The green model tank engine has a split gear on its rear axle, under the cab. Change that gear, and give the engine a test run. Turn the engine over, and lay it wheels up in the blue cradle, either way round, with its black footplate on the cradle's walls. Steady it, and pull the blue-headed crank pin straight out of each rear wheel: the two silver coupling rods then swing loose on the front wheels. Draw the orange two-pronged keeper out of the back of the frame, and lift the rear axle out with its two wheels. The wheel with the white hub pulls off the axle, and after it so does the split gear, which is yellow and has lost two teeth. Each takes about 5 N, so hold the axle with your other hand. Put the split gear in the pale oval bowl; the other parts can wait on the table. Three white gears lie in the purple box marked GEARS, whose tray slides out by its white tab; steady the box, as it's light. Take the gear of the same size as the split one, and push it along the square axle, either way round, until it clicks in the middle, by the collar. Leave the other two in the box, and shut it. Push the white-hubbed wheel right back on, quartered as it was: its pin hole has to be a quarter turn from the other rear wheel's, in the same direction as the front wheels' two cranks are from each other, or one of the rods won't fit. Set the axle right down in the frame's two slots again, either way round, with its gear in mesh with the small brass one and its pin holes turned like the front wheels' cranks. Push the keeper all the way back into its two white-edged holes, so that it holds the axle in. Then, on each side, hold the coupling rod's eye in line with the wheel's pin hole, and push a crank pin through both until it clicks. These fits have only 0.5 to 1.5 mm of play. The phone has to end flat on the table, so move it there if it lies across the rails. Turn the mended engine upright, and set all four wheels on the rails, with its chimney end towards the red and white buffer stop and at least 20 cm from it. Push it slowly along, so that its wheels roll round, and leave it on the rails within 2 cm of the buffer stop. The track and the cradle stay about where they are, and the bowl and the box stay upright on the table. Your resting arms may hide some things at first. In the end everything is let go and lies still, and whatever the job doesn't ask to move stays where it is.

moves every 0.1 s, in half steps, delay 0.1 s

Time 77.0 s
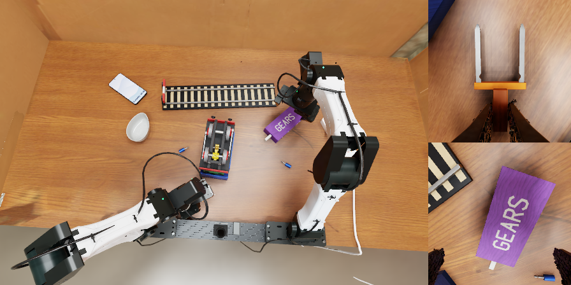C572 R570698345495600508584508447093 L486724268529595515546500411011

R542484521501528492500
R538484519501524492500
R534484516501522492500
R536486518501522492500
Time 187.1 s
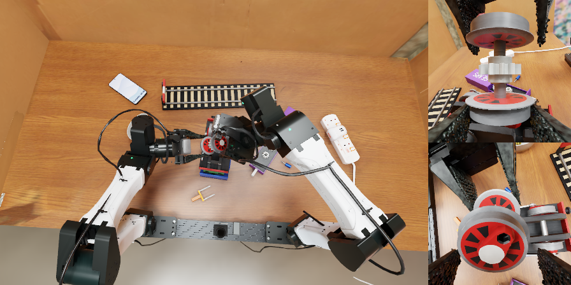C572 R509662300442581509525507597064 L498674302598519510507517402047

R557488459508518537500 L496492514539496545490
R541506461502514532500 L494504517536496539490
R537522462496514530500 L492512517528496538490
R534528466498514532500 L490514513521496539490
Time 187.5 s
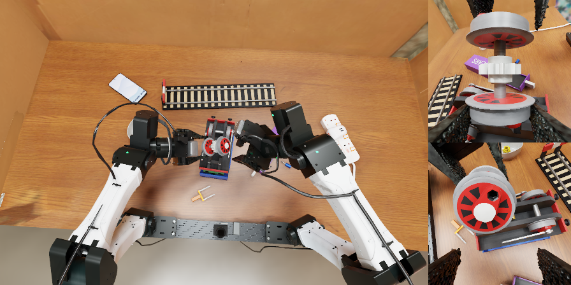C572 R518663297434573518533507594064 L498672301593535513504525403047

R537534464498514532500 L491510511520496539490
R535532464498514532500 L488508513520494539490
R528528467498512530500 L488508513516494536490
R524522469499510528500 L488510513512494534490
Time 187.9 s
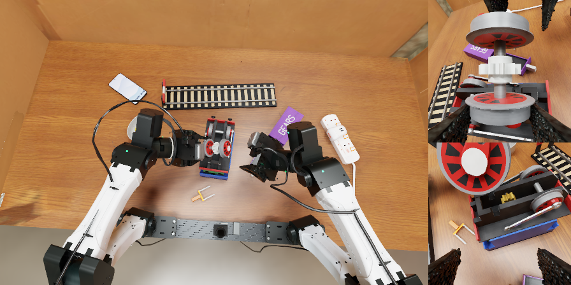C572 R526674292427564524541513591064 L498672301584552517499532405047

R519512474501508526500 L488510513511494529490
R510496483502504520500 L489510511510496521490
R501482490502500514500 L487510508508494531490
R497476494505500511500 L487508505507492541490
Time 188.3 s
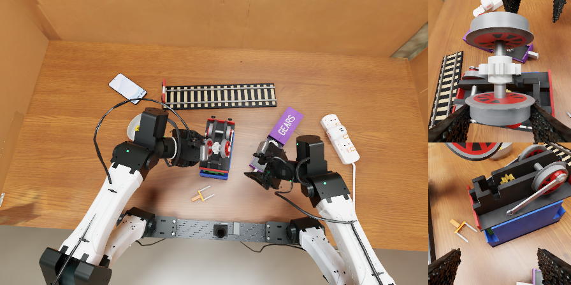C572 R529680289423558526544518588064 L497673301576562520497534406047

R497476496505500509500 L487504507512492550490
R498478498505500507500 L482508514514490554490
R498478498505500507500 L480522518511488546490
R500480500505502507500 L481534522508488535490
